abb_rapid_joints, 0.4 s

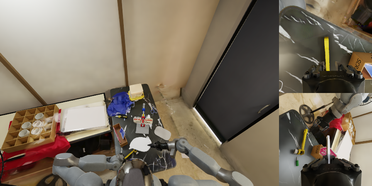R joints -35 6 -27 125 -15 31 -18, 325 -102 293, 19 85 -50, 36 41 84, 6. L joints 21 -32 69 -132 97 -45 55, 288 115 92, 35 -15 -92, 77 61 20, 33. Camera -47 -12 1398, 66 -1 -75, -1 -100 1
T_ROB_R: MoveAbsJ [-34.8,5.9,-27.0,124.7,-15.3,31.0,-18.3], vmax, fine, tool0;
T_ROB_R: g_MoveTo 5.6;
T_ROB_L: MoveAbsJ [20.8,-32.3,68.5,-132.1,97.0,-44.9,55.1], vmax, fine, tool0;
T_ROB_L: g_MoveTo 32.9;

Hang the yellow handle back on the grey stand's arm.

T_ROB_R: MoveAbsJ [-34.9,5.9,-27.0,124.8,-15.4,30.9,-18.3], vmax, fine, tool0;
T_ROB_R: g_MoveTo 0.0;
T_ROB_L: MoveAbsJ [16.7,-36.6,75.1,-130.6,90.9,-40.8,63.2], vmax, fine, tool0;
T_ROB_L: g_MoveTo 33.7;
